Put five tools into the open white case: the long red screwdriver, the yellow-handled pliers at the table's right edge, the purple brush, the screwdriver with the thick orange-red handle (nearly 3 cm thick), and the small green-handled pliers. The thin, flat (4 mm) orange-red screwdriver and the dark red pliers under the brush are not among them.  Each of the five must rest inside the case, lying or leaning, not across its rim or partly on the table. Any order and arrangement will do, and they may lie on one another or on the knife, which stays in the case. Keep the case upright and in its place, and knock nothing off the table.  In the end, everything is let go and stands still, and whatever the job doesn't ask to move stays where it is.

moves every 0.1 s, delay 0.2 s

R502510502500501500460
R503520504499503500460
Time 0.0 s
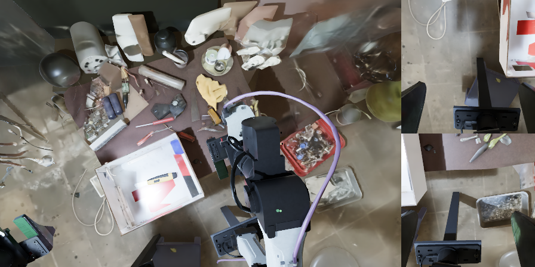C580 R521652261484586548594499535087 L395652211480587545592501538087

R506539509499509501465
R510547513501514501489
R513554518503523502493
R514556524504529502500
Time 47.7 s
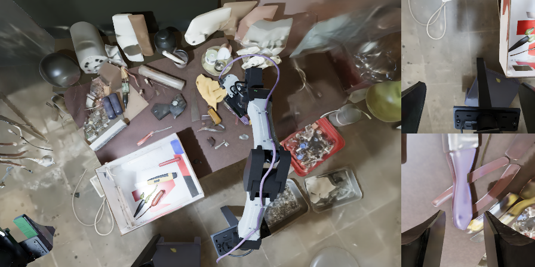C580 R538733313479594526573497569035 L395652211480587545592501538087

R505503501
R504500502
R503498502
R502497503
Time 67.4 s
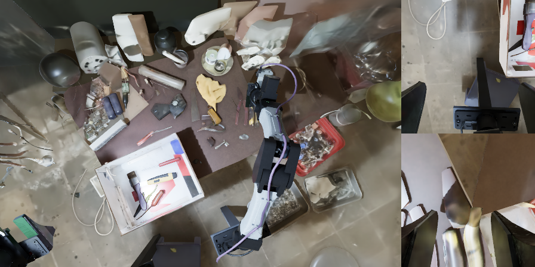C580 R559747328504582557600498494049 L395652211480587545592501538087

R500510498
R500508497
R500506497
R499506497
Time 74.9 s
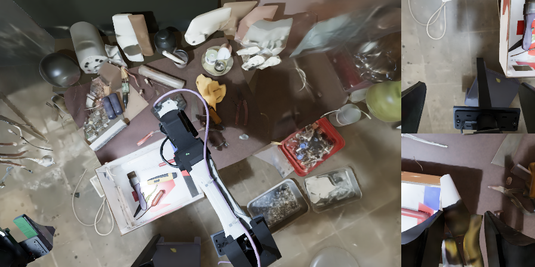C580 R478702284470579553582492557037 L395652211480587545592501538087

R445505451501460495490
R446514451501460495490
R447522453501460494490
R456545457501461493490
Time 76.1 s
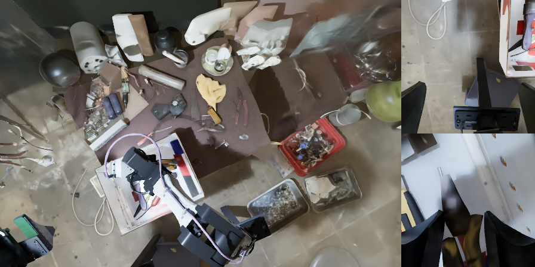C580 R443732255444582512499485599037 L395652211480587545592501538087

R500537486499492499490
R503530486499494499490
R505524485498495498490
R507521484497495497490
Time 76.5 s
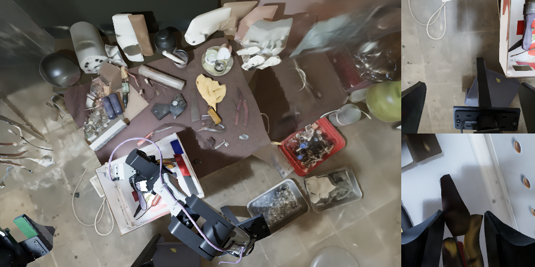C580 R441740255441580510493482598037 L395652211480587545592501538087

R508521484497495496490
R509521483496495495490
R509522483496495495490
R509520484496496495490
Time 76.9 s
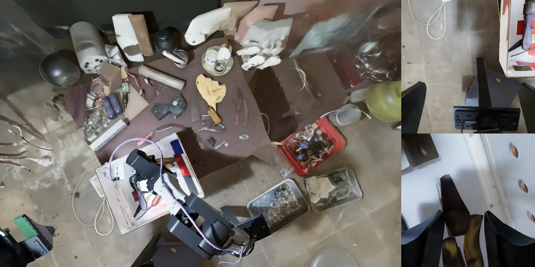C580 R440740255440579511493481598037 L395652211480587545592501538087

R508514489497497497490
R504505495
hold
hold
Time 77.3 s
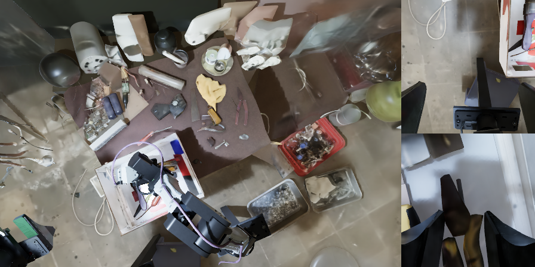C580 R442746251442582506489485598037 L395652211480587545592501538087

hold
R500499501
R500499501
R500499501
R500499501
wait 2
R500499501500501500514
R500499501500501500513
R500499501500501500512
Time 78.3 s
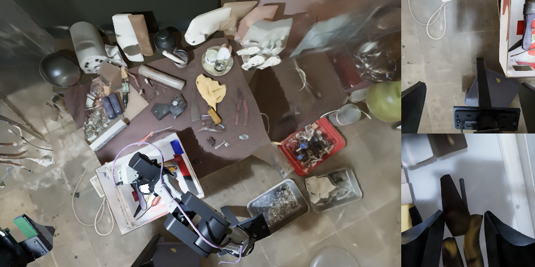C580 R442746250442582505488485598037 L395652211480587545592501538087

hold
hold
hold
R499495501
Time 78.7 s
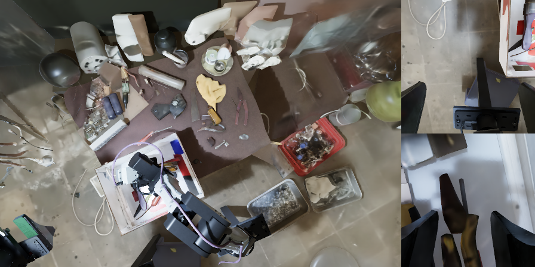C580 R442746250442581505488485598049 L395652211480587545592501538087

R498490501501500501500
R497482502502500502500
R496473504503501504500
R497455505504503505500
R500441504504505505500
R517433502500514501500
R533433500496522497500
R549442498491530493500
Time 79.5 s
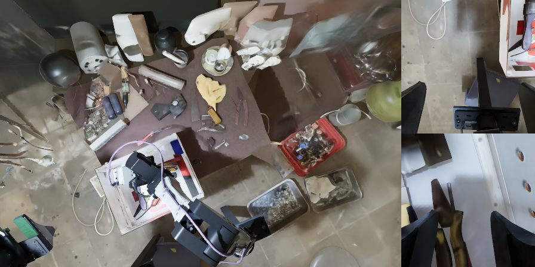C580 R440733252437577510491480598049 L395652211480587545592501538087

R557450497488536490500
R564459499485540489500
R567462500484543489500
R567460499485544490500
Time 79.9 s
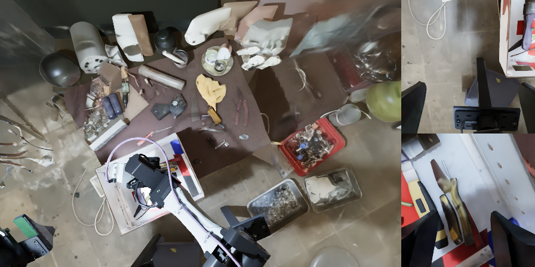C580 R447715252440577520510483598049 L395652211480587545592501538087

R568458498486544491500
R568457496487542492500
R570457495487540493500
R566462493489533494500
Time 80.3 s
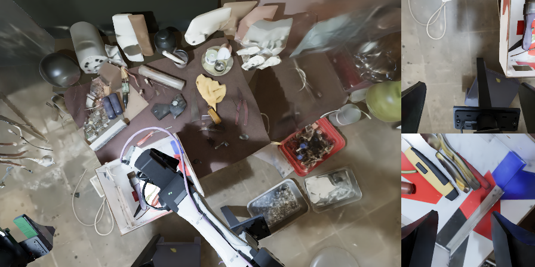C580 R466701253456585530551496586049 L395652211480587545592501538087

R560465491491527495500
R548473489493519495500
R538478490495513496500
R526485491496508496500
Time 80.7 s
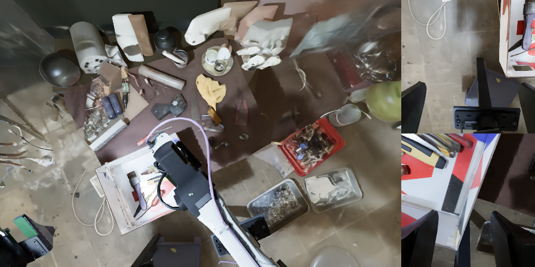C580 R481690254467588534574501567049 L395652211480587545592501538087

R517490493498505497500
R511492494499503497500
R509492496500502498500
R508491497
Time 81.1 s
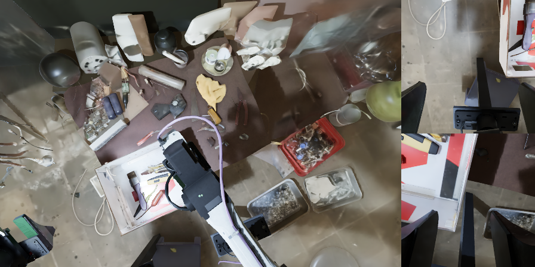C580 R488687252472590533580503560049 L395652211480587545592501538087

R508491497
R507492498
R506494499
R504498500
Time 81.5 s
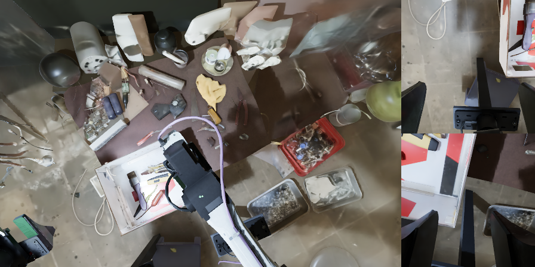C580 R489686251473591533580502560049 L395652211480587545592501538087

hold
hold
hold
hold
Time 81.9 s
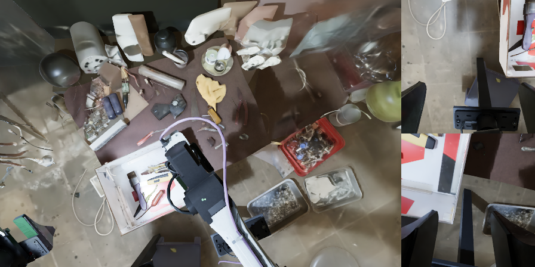C580 R491684251474591534581501559049 L395652211480587545592501538087

hold
hold
hold
hold
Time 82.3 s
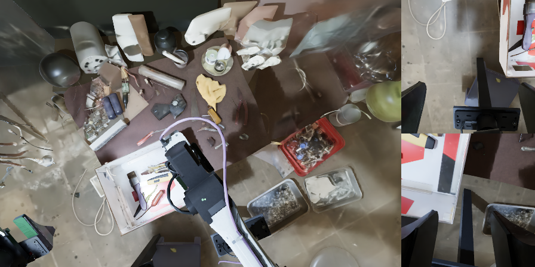C580 R491684251474591534581501559049 L395652211480587545592501538087

hold
hold
hold
hold
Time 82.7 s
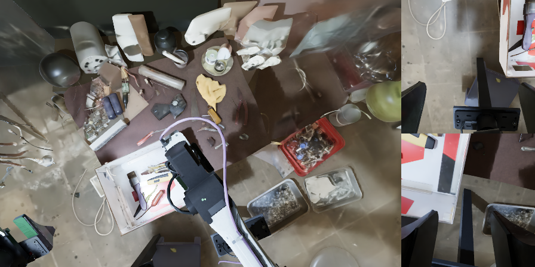C580 R491684251474591534581501559049 L395652211480587545592501538087

hold
hold
hold
hold
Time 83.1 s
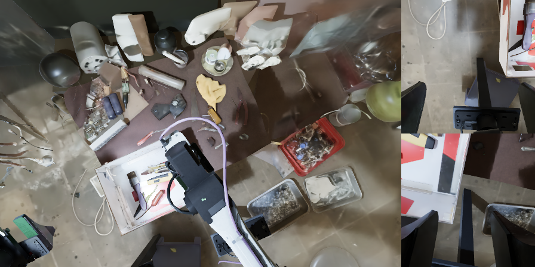C580 R491684251474591534581501559049 L395652211480587545592501538087

done
